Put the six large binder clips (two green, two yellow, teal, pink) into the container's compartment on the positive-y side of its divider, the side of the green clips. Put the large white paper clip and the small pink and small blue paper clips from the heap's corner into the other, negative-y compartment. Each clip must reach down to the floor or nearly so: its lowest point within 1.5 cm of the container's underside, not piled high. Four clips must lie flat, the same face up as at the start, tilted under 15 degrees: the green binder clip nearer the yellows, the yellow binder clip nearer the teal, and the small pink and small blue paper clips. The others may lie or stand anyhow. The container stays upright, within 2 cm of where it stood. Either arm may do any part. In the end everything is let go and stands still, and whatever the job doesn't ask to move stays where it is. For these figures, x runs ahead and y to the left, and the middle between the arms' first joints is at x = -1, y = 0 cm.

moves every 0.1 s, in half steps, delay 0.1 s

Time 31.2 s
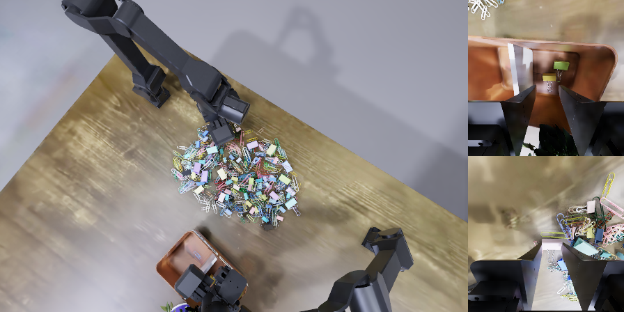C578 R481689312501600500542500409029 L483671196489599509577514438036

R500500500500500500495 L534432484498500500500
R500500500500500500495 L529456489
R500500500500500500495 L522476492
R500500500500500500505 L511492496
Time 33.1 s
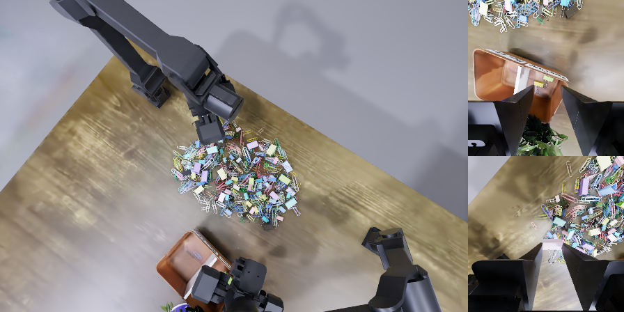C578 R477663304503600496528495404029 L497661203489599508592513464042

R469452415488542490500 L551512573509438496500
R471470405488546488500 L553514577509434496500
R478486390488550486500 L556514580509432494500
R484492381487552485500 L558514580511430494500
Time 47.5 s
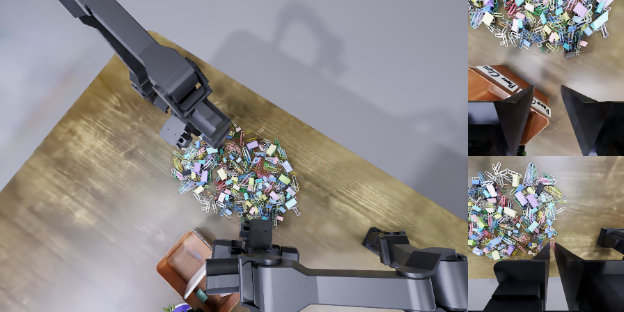C578 R471660294499600496421502561005 L509665225493600505600507497042

R474498371493502505500 L547518609503448494500
R477496365493500505500 L544516610503448494500
R480496360493502503500 L542516612503448494500
R483496356493502503500 L540516611503448494500
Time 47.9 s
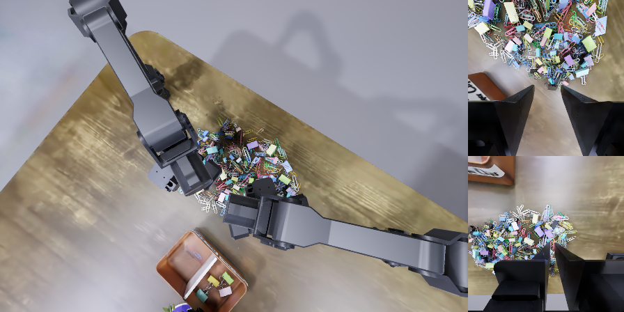C578 R467660270497600492421503561005 L517668244496600503596503528042

R487494353491502502500 L534516608503450494500
R491494356493502503500 L531514606501452494500
R496500363493502503500 L526512599501454496500
R497506367493502503500 L523512594501456496500
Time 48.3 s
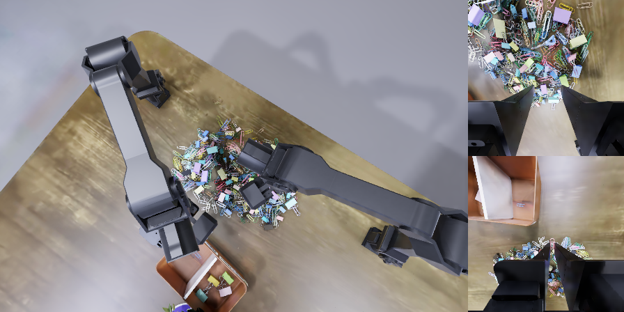C578 R465660241496599488422505562005 L523671265498600501581500559042

R501524378495500503500 L516512585501464496500
R503540387495500503500 L514510576501468496500
R503554407492500500500 L511508561500474498500
R505560422486502497500 L511508551500478498500
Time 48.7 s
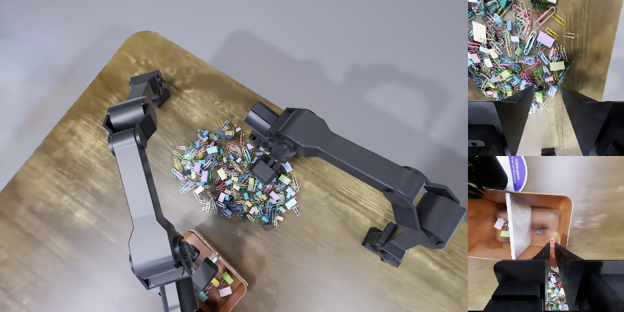C578 R465666218494599484422506562005 L527673281500600500564500577042

R501558449492502499500 L506506532500488498500
R504556470 L501504516500494500500
R501544486504500503500 L499502504
R501538496506500503500
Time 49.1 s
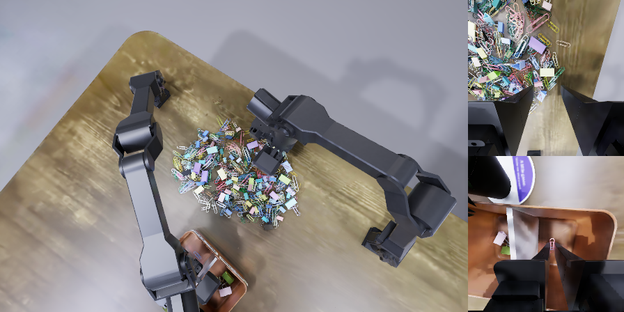C578 R466678209495598480422508563005 L528674287500600500558500582042

R498524500
R500514500
R500508500502500500500
hold
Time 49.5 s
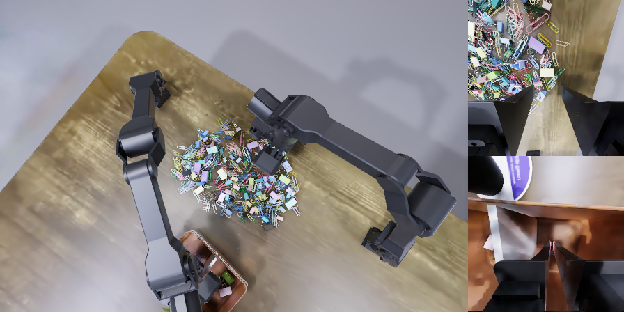C578 R466682208494598482422507563005 L528674287500600500558500582042

hold
hold
hold
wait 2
R500500500502500500516 L497510504
